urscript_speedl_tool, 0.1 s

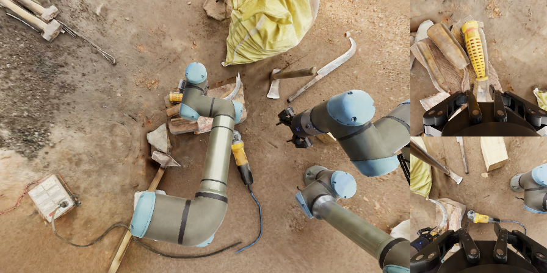R 287 718 88, -8 100 -4, 47 0 -88, 66. L -21 983 285, 4 100 -1, 25 0 97, 42. Camera 1115, 0 100 10, 100 0 0

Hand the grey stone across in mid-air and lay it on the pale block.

speedl(in_tool([0.000, 0.000, 0.000, 0.00, 0.00, 0.00]), a=5) # right
rq_move(64) # right
speedl(in_tool([-0.001, 0.000, -0.075, 0.00, 0.00, 0.00]), a=5) # left
rq_move(134) # left
